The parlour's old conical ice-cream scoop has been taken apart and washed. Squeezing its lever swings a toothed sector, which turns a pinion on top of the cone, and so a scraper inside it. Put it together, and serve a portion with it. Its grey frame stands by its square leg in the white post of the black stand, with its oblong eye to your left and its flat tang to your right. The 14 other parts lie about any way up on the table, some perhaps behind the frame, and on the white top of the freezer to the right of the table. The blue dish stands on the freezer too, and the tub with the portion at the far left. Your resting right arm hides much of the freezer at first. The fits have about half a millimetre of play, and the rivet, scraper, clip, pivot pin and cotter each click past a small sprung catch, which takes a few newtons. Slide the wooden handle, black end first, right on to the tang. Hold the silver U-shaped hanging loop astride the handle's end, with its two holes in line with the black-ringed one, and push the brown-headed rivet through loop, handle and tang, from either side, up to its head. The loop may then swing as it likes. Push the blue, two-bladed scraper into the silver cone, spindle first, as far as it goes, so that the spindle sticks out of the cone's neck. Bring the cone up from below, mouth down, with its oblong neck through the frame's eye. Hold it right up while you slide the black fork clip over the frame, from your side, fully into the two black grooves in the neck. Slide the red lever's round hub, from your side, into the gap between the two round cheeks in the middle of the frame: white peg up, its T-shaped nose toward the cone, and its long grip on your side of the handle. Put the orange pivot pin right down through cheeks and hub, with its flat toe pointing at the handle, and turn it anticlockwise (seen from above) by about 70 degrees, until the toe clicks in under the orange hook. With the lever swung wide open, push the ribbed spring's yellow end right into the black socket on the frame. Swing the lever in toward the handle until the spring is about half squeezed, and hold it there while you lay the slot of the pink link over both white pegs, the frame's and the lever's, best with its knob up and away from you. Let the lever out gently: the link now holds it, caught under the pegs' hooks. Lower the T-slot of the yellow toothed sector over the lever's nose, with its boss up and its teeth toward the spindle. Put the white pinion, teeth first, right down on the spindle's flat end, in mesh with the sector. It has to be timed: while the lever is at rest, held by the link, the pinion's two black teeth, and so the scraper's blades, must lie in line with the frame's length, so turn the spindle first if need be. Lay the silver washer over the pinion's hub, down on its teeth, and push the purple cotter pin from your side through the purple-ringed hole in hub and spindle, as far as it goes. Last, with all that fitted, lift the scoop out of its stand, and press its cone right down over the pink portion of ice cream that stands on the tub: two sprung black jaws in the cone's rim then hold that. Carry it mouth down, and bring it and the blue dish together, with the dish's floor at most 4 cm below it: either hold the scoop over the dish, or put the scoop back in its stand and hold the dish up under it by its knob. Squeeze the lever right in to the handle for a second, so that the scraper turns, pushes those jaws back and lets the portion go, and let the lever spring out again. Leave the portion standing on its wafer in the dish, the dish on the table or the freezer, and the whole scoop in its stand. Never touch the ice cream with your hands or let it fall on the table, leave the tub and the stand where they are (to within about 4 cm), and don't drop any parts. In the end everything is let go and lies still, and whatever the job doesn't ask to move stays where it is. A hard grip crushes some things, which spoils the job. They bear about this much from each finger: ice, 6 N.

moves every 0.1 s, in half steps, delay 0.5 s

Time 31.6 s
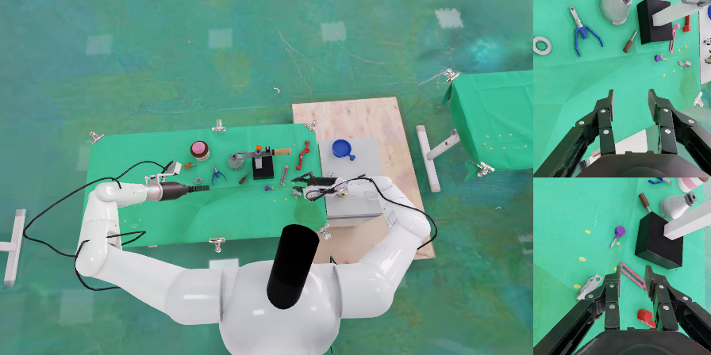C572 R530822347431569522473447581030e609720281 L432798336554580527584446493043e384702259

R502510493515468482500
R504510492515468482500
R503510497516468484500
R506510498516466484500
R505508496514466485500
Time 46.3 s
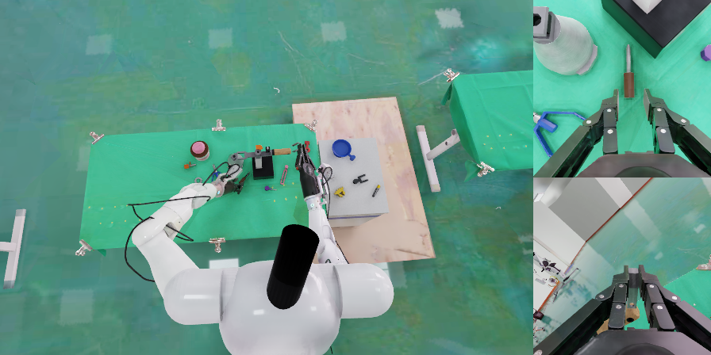C572 R536785381486508599573568505013e568757231 L466841356531587539578500437032e408728275

L505514509
L504512505
L505510507
L502512506
L502514506
L501510504
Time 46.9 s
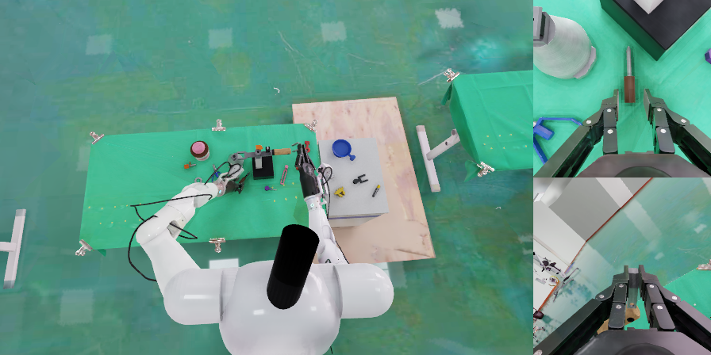C572 R536785381485508599573568505013e568757231 L467845358531587539578500437032e411729277

L501504502500498500469
L498502501500498500469
L498502501500500500481
L499500498500500500487
L499500498498500501487
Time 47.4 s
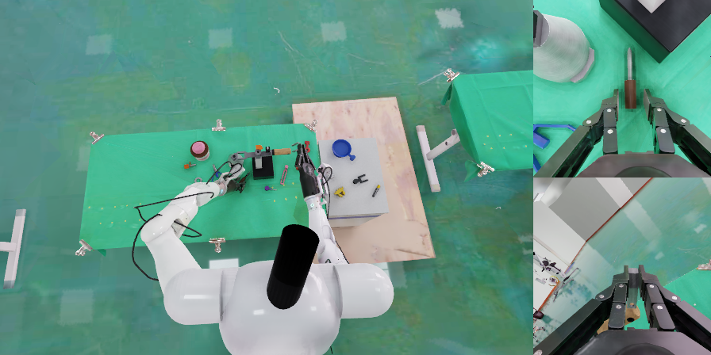C572 R536785381485508599573568505013e568757231 L468847359531586539578500437032e413730278

L497502499498500501487
L498502501
hold
hold
hold
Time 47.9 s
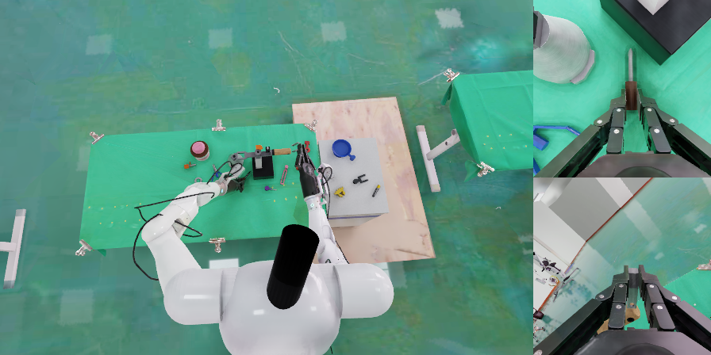C572 R536785381485508599573568505013e568757231 L468847359531587539578500438014e414731278

L503480497498494488490
L508460493494486477490
L514444491492482471490
L525440487491484469490
L534440484489486468490
L541438483488486466490
L552436486490486465490
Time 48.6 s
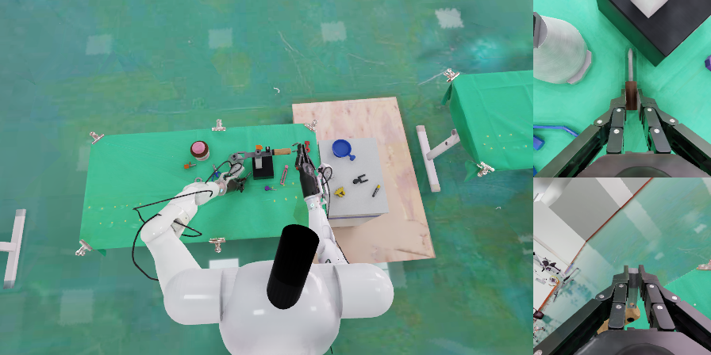C572 R536785381485508599573568505013e568757231 L469844358536585539581492441014e412730277

L556438484491486467490
L565440486489488468490
L568442489489488468490
L572444494488486466490
L580444491488486466490
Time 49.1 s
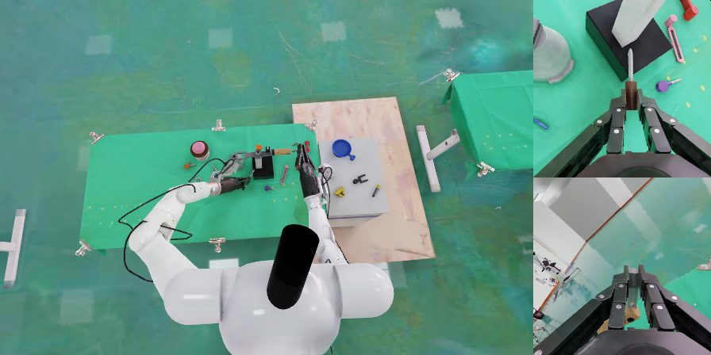C572 R536785381485508599573568505013e568757231 L479829354555575537581464454014e406728272

L575450497489486470490
L568456501491488474490
L551466505493492479490
L553466507494490477490
L558464509491486474490
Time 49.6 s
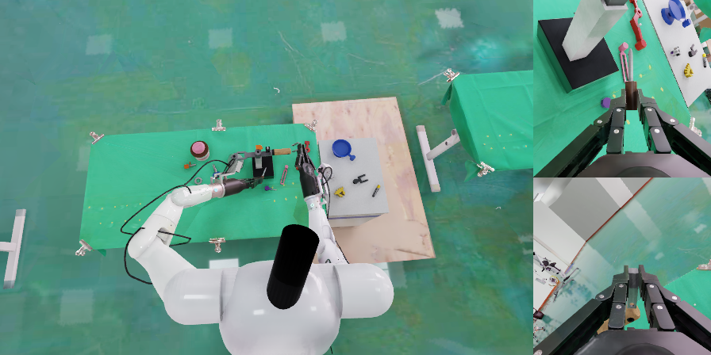C572 R536785381485508599573568505013e568757231 L496815351570561537571437468014e406731267

L546476505493490481490
L538476512494488483490
L537474515493486481490
L539476509493488481490
L522484507498492488490
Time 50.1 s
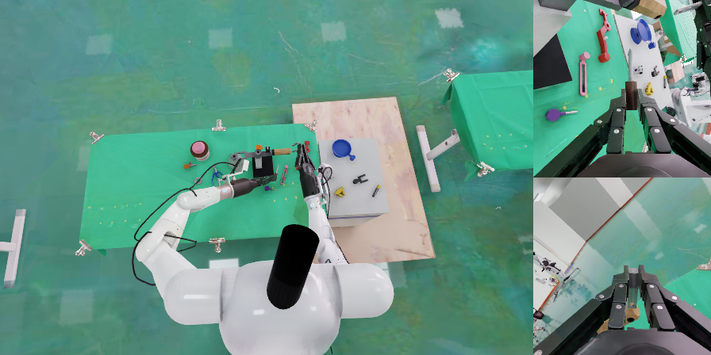C572 R536785381485508599573568505013e568757231 L512806351578548540558421480014e410737265

L516488509496490489490
L517488513495488487490
L519486512495490487490
L514488510496492489490
L508490510497492492490
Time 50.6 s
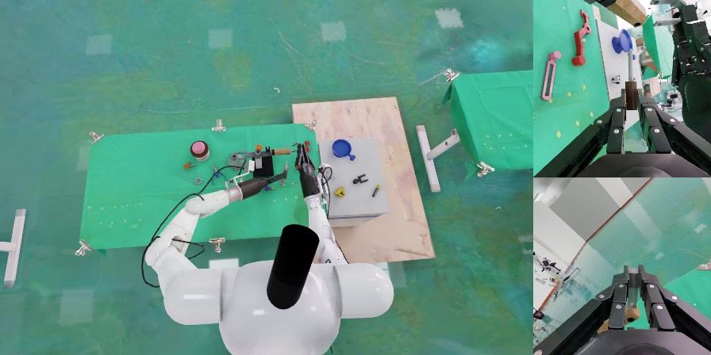C572 R536785381485508599573568505013e568757231 L520802352581539545548413489014e416742261

L508492512496488489490
L509490514495484485490
L509494514494484483490
L504494511497488491490
L502494506499494496490
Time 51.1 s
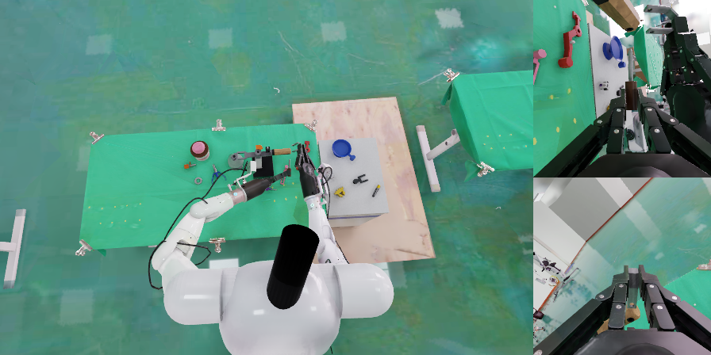C572 R536785381485508599573568505013e568757231 L524800354580534550541409496014e420746258

L501496502
hold
L499496504
L499498503
hold
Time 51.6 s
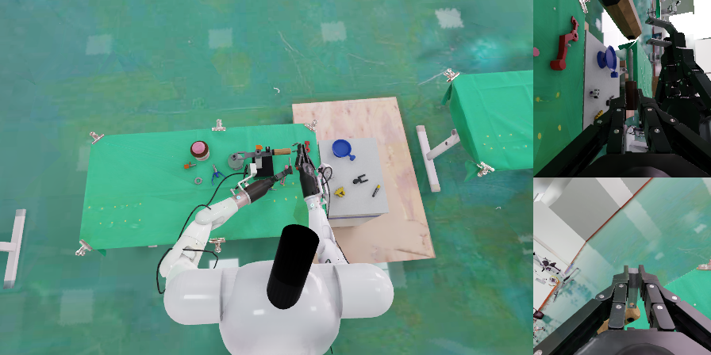C572 R536785381485508599573568505013e568757231 L525799357577528557532405503014e425749253

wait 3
R497504499 L499500503
R493508498 L497502503
R490512497500502500490 L497504503
R490510495
R488508496e503500509
R489508498e509500514
R494508500
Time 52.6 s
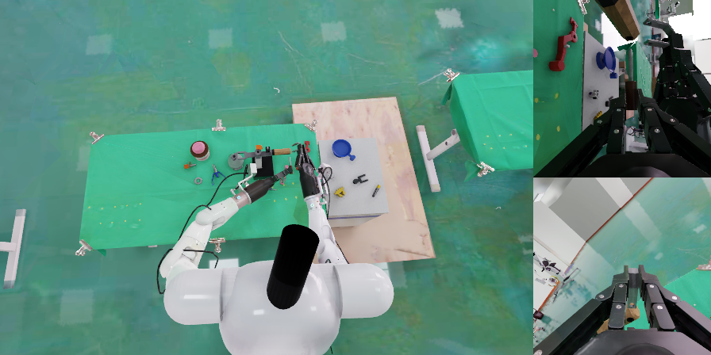C572 R536786381486508599573568505013e568757231 L525799357577528557532405503014e425749253

R494508500
R492510501
R489510500
R489506500
R489506500e508500516 Le491494503
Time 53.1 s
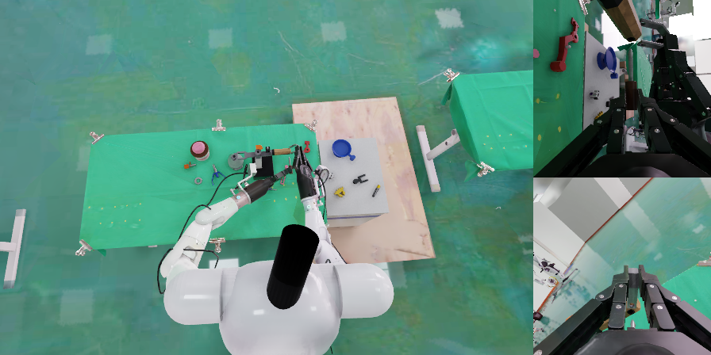C572 R534788380486508599573568505013e567757233 L525799357577528557532405503014e425749253

R489508500e509500520 Le489494504
R494508500 L497504499
hold
hold
hold
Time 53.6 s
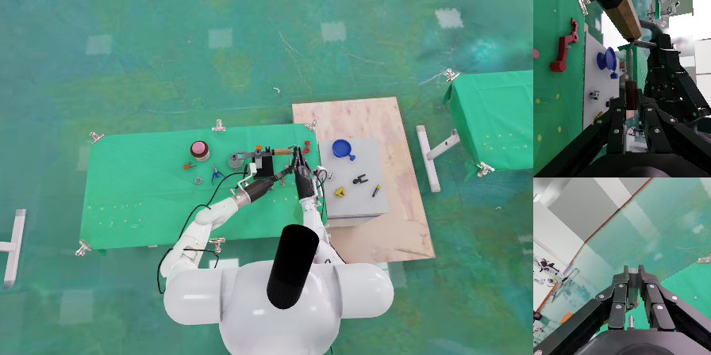C572 R532790380487508599573568505013e567757234 L526798357578527557531405503014e425749253

hold
hold
hold
L499500504500498500490
L499500509
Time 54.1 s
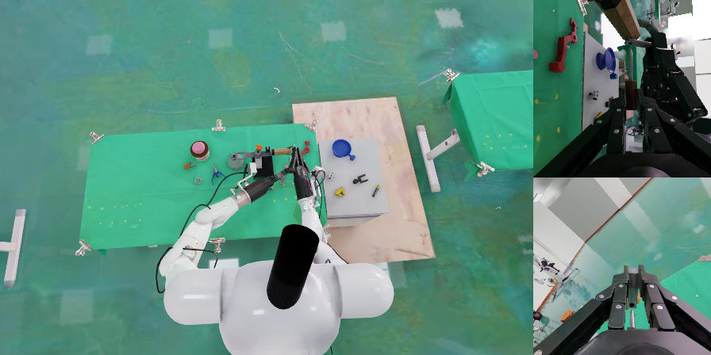C572 R531791380486508599573568505013e568757236 L525799357577528557531405503014e424749254

L501498508500498500490
L503498508
L505498502
L505498502
L503500503
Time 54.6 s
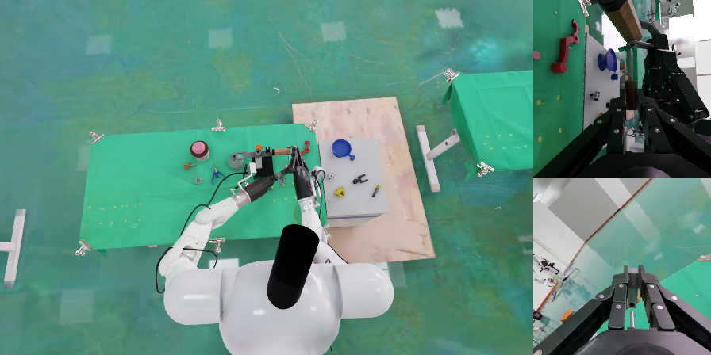C572 R531791380486508599573568505013e568757236 L524799358577528558532405503014e424749254

L503500503
L502500506
L501500508
L499500509
L499500509
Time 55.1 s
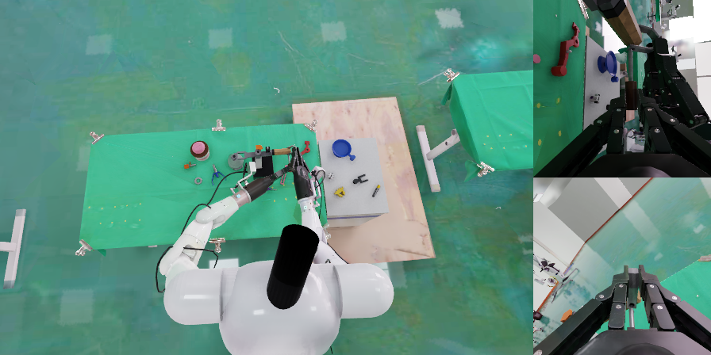C572 R531791380486508599573568505013e568758236 L525799359576528558532405504014e425749255

L500500511
L500500511
L500500511
L499500509
L500500506
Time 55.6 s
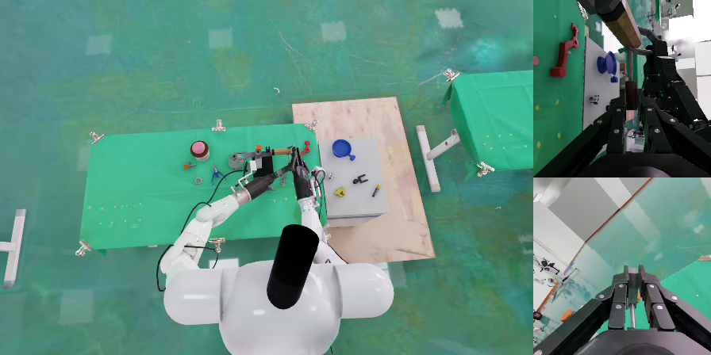C572 R531791380486508599573568505013e568758236 L525799361577528558532405503014e425748256

hold
hold
hold
hold
L499500504
